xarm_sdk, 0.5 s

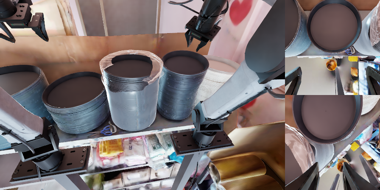R 256 -285 531, 46 -9 -88, -68 -68 -29, 37. L 271 300 583, 48 2 -88, 1 -100 -2, 98. Camera -230 1 697, 77 -12 -62, -16 -99 0
right.set_servo_cartesian([256.3, -284.5, 530.6, -162.0, -22.1, -51.8])
right.set_gripper_position(317)
left.set_servo_cartesian([270.9, 300.1, 583.1, -178.9, -28.8, 0.1])
left.set_gripper_position(850)

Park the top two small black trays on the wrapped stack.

right.set_servo_cartesian([252.8, -275.5, 495.5, -151.4, -3.4, -106.4])
right.set_gripper_position(309)
